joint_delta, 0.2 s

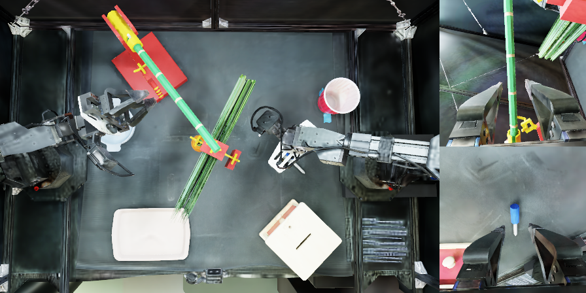R joints -12 -3 40 5 59 30, 36 -214 70, -8 -8 -99, 72 -69 0, 34. L joints 26 -35 62 16 -38 64, 132 135 343, 27 -95 15, -15 -20 -97, 33. Camera -6 4 1005, 6 -2 -100, 0 -100 2

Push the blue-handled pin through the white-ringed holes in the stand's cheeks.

R505525515498461501501 L500500500500500500499
